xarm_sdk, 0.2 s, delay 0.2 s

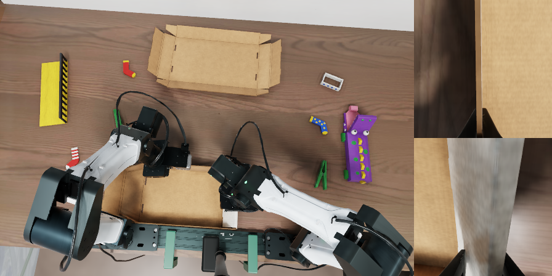R 110 -55 46, -8 11 -99, 4 -99 -11, 25. L 205 139 35, -3 -34 -94, -100 0 3, 3. Camera 10 23 925, 31 1 -95, 6 -100 1
right.set_servo_cartesian([109.8, -55.2, 45.9, -173.8, 4.2, 2.6])
right.set_gripper_position(233)
left.set_servo_cartesian([205.4, 138.8, 34.8, 177.9, -19.9, -89.1])
left.set_gripper_position(24)

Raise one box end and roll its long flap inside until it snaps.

right.set_servo_cartesian([122.8, -58.1, 45.9, -180.6, 0.8, 1.3])
right.set_gripper_position(0)
left.set_servo_cartesian([188.3, 142.6, 23.9, 173.8, -18.2, -87.4])
left.set_gripper_position(0)
